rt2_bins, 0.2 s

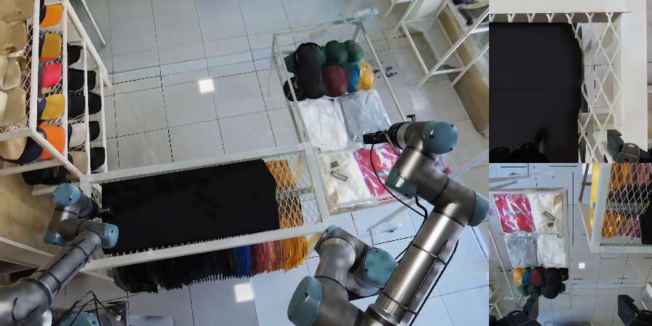R 370 -537 1034, 49 -1 -87, 2 100 0, 88. L 411 467 627, 0 0 -100, 6 100 0, 71. Camera -63 -19 2039, 39 -8 -92, -20 -98 0

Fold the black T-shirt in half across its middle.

0 128 128 128 128 128 128 0 128 128 128 129 128 129 166
